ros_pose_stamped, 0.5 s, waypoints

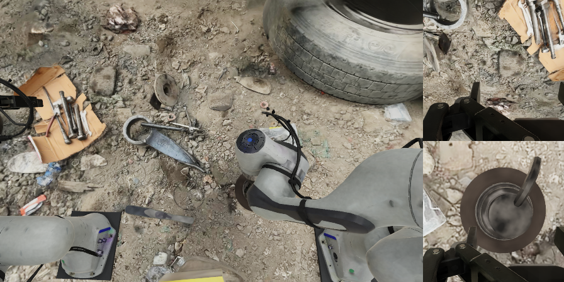R 186 -154 141, -13 -23 -97, -90 45 1, 88. L 350 536 422, 47 -3 -88, -2 100 -4, 88. Camera 58 -2 944, 34 3 -94, 2 -100 -2
right_pose: {position: {x: 0.1865, y: -0.1544, z: 0.1409}, orientation: {x: 0.523, y: -0.842, z: 0.064, w: 0.115}}
right_gripper: {position: 0.0884}
left_pose: {position: {x: 0.3496, y: 0.5356, z: 0.4219}, orientation: {x: -0.016, y: 0.971, z: -0.017, w: 0.240}}
left_gripper: {position: 0.0884}

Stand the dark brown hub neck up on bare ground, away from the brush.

right_pose: {position: {x: 0.1806, y: -0.1732, z: 0.0796}, orientation: {x: 0.512, y: -0.849, z: 0.069, w: 0.109}}
right_gripper: {position: 0.0883}
